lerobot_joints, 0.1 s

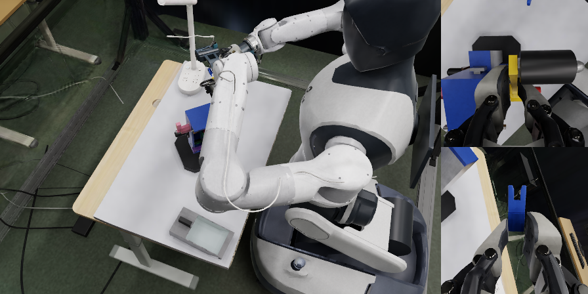R joints -51 -15 37 -117 -73 -13 -8, 464 -127 277, 58 80 -13, 55 -27 79, 16. L joints -6 -57 -8 -112 -6 31 -66, 409 -11 316, 37 -38 -85, -72 -69 -1, 7. Camera 110 743 1244, 19 -51 -84, -94 -35 0
{"right_j1.pos": -50.5, "right_j2.pos": -15.4, "right_j3.pos": 36.7, "right_j4.pos": -117.1, "right_j5.pos": -73.2, "right_j6.pos": -12.8, "right_j7.pos": -7.6, "right_grip.pos": 13, "left_j1.pos": -5.8, "left_j2.pos": -56.5, "left_j3.pos": -8.3, "left_j4.pos": -112.1, "left_j5.pos": -5.5, "left_j6.pos": 30.9, "left_j7.pos": -66.2, "left_grip.pos": 5}

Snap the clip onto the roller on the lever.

{"right_j1.pos": -56.6, "right_j2.pos": -13.7, "right_j3.pos": 39.8, "right_j4.pos": -119.1, "right_j5.pos": -78.0, "right_j6.pos": -5.2, "right_j7.pos": -15.6, "right_grip.pos": 0, "left_j1.pos": -5.8, "left_j2.pos": -56.5, "left_j3.pos": -8.3, "left_j4.pos": -112.1, "left_j5.pos": -5.5, "left_j6.pos": 30.9, "left_j7.pos": -66.2, "left_grip.pos": 0}
